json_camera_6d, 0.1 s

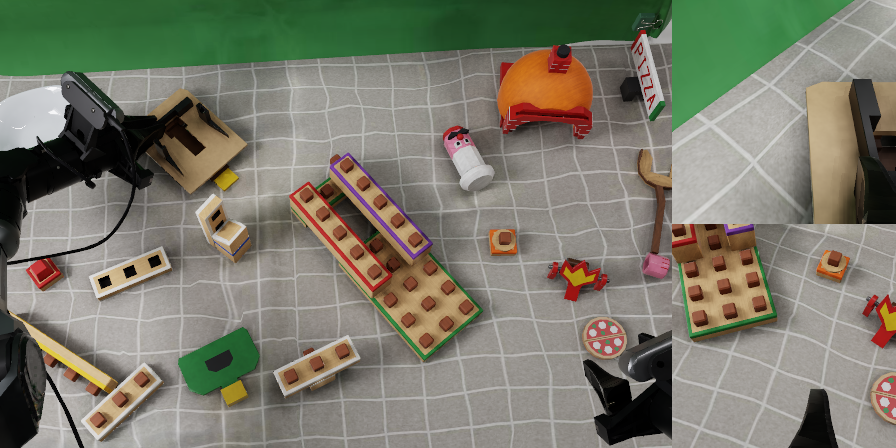R 279 133 767, -29 -32 90, 91 -38 16, 57. L -238 -124 1015, 60 -38 70, 72 65 -26, 10. Camera 929, 0 -38 -92
{"right": {"position": [0.279, 0.133, 0.767], "rotation": [-0.290, -0.870, -0.398, 0.913, -0.377, 0.158], "gripper": 0.057}, "left": {"position": [-0.238, -0.124, 1.015], "rotation": [0.354, -0.661, -0.662, 0.718, 0.645, -0.260], "gripper": 0.010}}

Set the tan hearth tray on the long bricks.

{"right": {"position": [0.279, 0.132, 0.767], "rotation": [-0.290, -0.871, -0.398, 0.913, -0.376, 0.159], "gripper": 0.057}, "left": {"position": [-0.239, -0.125, 1.012], "rotation": [0.357, -0.658, -0.663, 0.714, 0.650, -0.262], "gripper": 0.000}}
